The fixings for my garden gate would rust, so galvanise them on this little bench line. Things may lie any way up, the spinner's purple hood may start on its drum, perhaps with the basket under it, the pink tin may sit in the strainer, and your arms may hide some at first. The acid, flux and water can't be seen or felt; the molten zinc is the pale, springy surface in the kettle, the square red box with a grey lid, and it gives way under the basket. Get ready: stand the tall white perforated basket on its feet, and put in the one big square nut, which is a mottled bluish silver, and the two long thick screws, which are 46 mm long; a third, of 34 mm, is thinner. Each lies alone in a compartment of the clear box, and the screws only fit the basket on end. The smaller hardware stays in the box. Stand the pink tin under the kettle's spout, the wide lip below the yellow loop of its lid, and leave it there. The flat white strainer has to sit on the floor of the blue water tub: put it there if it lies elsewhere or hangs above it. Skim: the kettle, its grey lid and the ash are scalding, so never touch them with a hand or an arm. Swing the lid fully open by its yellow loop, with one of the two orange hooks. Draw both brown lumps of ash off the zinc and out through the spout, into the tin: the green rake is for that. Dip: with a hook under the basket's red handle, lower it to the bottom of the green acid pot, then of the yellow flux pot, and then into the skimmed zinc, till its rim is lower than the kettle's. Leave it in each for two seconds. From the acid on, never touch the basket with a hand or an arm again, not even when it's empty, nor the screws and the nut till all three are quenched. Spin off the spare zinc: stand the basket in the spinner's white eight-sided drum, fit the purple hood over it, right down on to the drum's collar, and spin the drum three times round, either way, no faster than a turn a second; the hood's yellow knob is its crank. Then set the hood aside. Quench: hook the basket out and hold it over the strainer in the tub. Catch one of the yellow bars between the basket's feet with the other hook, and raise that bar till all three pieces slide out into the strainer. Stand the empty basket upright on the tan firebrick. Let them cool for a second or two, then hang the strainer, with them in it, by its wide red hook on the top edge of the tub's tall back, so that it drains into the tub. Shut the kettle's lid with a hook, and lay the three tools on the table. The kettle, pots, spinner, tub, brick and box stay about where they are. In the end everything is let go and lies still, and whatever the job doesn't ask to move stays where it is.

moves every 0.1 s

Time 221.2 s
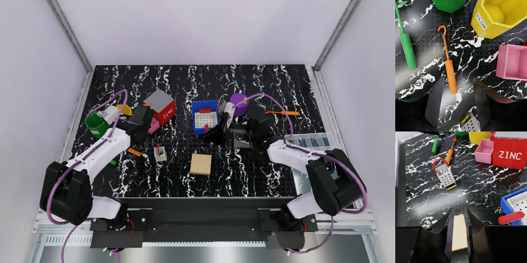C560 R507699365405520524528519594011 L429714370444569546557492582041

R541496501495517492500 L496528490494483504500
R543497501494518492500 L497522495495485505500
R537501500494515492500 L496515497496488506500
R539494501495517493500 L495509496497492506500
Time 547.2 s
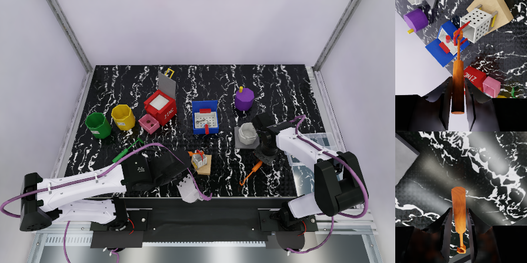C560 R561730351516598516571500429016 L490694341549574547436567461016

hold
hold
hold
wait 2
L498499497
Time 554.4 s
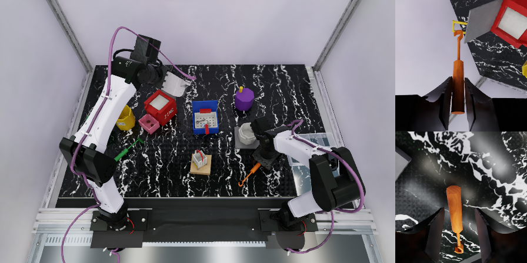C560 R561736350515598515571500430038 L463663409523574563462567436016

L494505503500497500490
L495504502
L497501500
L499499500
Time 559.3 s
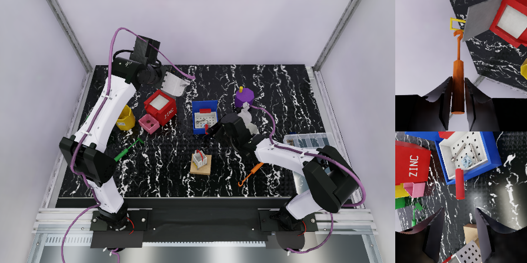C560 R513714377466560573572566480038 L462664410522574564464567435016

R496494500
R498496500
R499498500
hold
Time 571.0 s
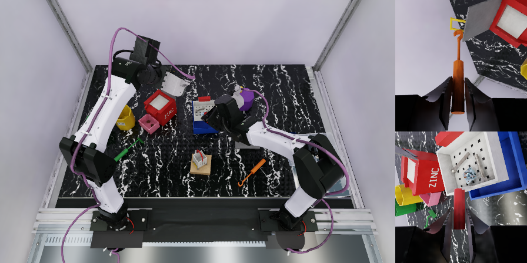C560 R506706389463559572573567483014 L462664410522574564464567435016

R500509500
R500509501
R502510500501500499490
R503511500503500500490
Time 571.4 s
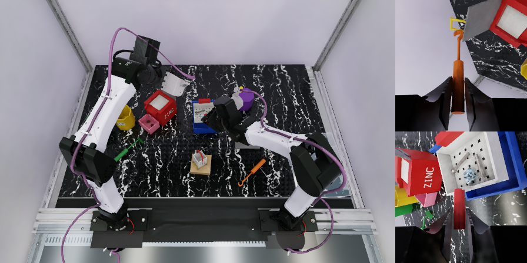C560 R506709389464561571574565482014 L462664410522574564464567435016

R503509499503500500490
R503510500504501500490
R503509500505501500490
R503511499505500500490
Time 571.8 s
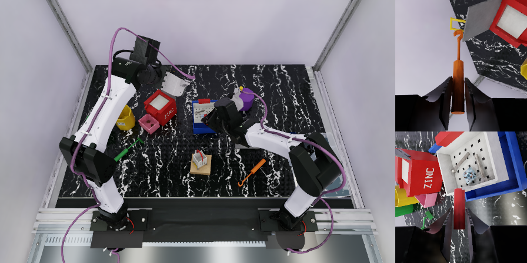C560 R506710389463558572572567483014 L462664410522574564464567435016

R503513497504500499490
R503514495503500498490
R502510497502500498490
R503506499502500499490
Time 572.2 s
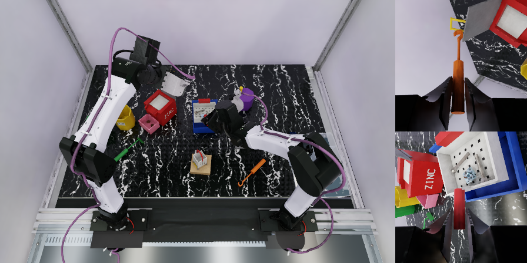C560 R506711389463556574571568484014 L462664410522574564464567435016

R503506499
R503506499
R501506498
R501506498
R501506498
R502506498
R502506498
R502505499
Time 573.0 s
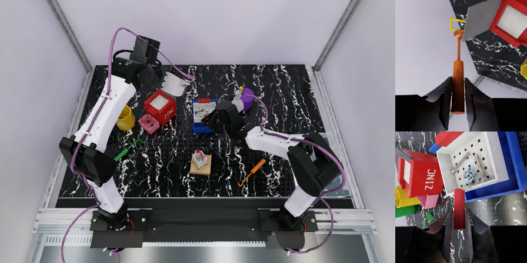C560 R506711389462555574571569485014 L462664410522574564464567435016

R502505499
R503504499
R503504499
R503504499
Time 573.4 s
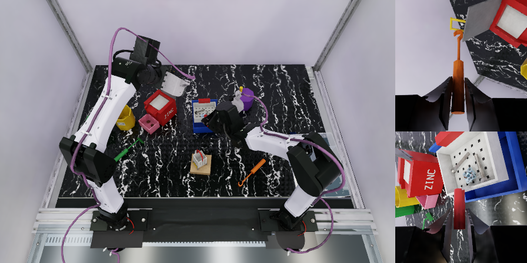C560 R506712389462554575571569486014 L462664410522574564464567435016

R502503499
R502503499
R502503499
R502503499
R502503499
R502503499
R502503499
R502503499
R502503499
R502503499
R502503499
R502503499
R502502499
R502503499499501499540
R502502499499501499540
R501502499499501499540
R496500497499498501511
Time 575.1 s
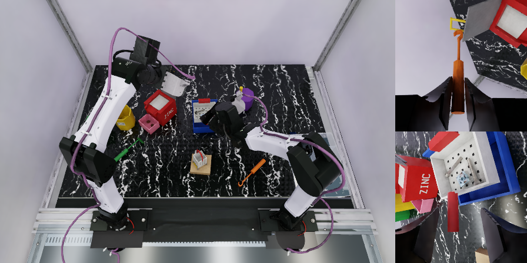C560 R508713390467556576573566484056 L462664410522574564464567435016

R494499497499497503507
R493498497499497503500
R493498497499497503500
R494498497500497503500
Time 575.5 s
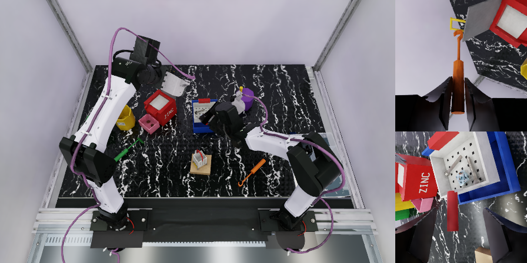C560 R508713390466556576573566484060 L462664410522574564464567435016

R495498498500498503500
R496498499
R497496501
R497496502
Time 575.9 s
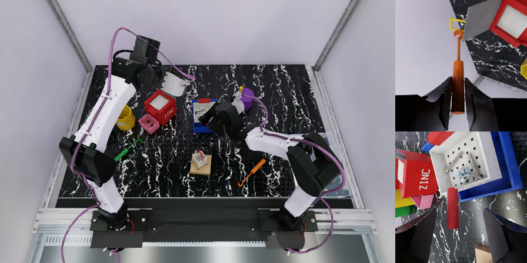C560 R507713389464556574573567485060 L462664410522574564464567435016

R498496502
R499497502
R500498501
hold
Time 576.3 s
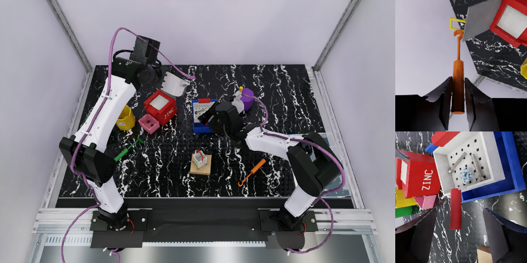C560 R507712389463555575572568485060 L462664410522574564464567435016

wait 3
R504497493499500499500 L501500503
R508495487 L502501507
R513491479497501497500 L503502509
R517485472496501497500 L505503512
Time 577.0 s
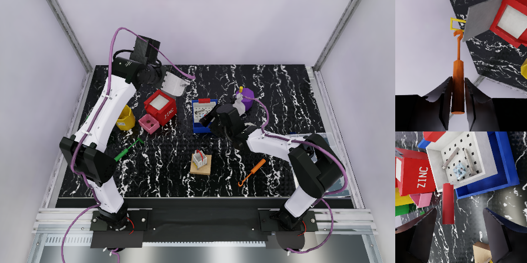C560 R508713386464557574573567484060 L462664410522574564464567435016

R522472473497501497500 L505505513
R529467475497502497500 L505507514499500500490
R526477482497502496500 L504505511
R526477485497501496500 L503503509
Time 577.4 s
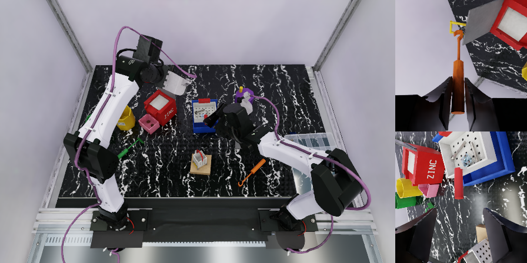C560 R512703380463557574572567484060 L463666412522575563463566434016

R525475488497500497500 L502503505499500500490
R526470490498499497500 L501503504
R529460488 L501503504
R530455486501496500500 L501503504
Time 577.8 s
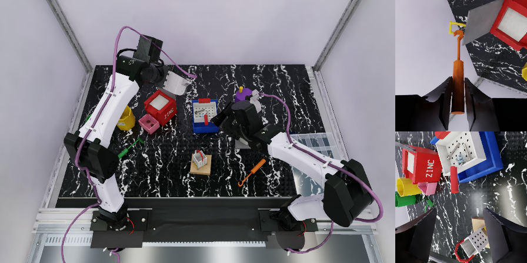C560 R519697377464559573572566482060 L463666412522575562463566434016

R527463486501496499500 L501503504
R530469484500495499500 L501503504
R530474482499495498500 L501503504
R528478482499495498500 L501502503
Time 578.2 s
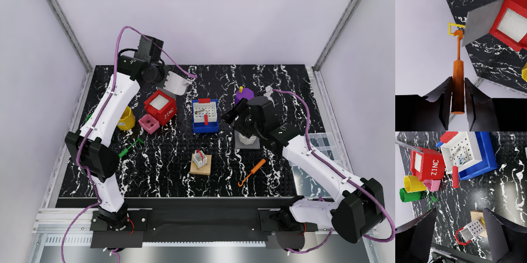C560 R528689374463558572572567483060 L463668413521576562463565433016

R526474486501497498500
R522473490503497499500 L500497501
R519475494503498499500 L500497501
R518478496504499499500
